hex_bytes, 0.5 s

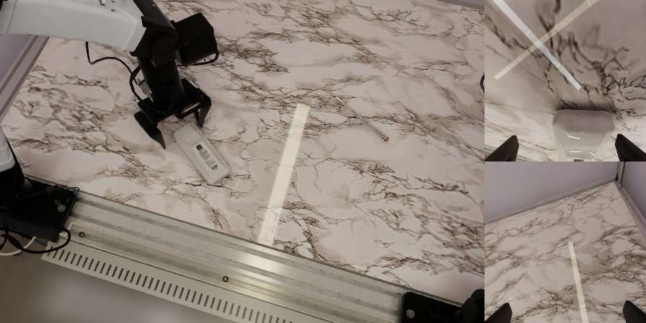R 451 492 353, 20 57 80, 88 25 -40, 94. L -104 671 351, 13 95 -27, 80 6 60, 83. Camera 701, 2 92 40, 100 -2 0

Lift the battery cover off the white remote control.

8008008008008008000008197FB8627F87F97FC1FC
